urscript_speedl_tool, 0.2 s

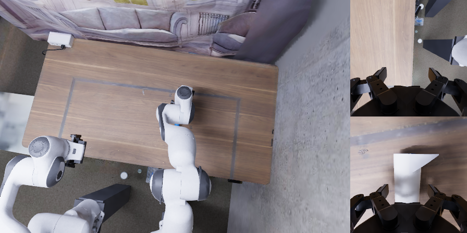R 35 1396 309, -1 100 -1, 96 0 -27, 80. L -453 1122 45, 1 100 0, -14 0 -99, 85. Camera 1426, 0 98 18, 100 0 0

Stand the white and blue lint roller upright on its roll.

speedl(in_tool([0.000, -0.002, 0.001, 0.00, 0.00, 0.00]), a=5) # right
rq_move(15) # right
speedl(in_tool([0.000, 0.000, 0.000, 0.00, 0.00, 0.00]), a=5) # left
rq_move(0) # left
